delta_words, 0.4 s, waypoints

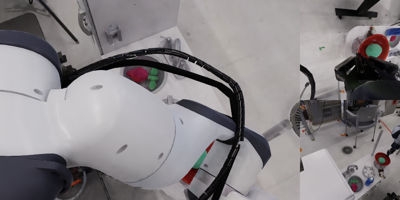R 168 867 68, -12 96 27, -36 -30 88, 8. Camera 981, 0 94 34, 100 0 0

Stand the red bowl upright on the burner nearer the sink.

R left 34 down 1 away 108 tipaway 1 close 8
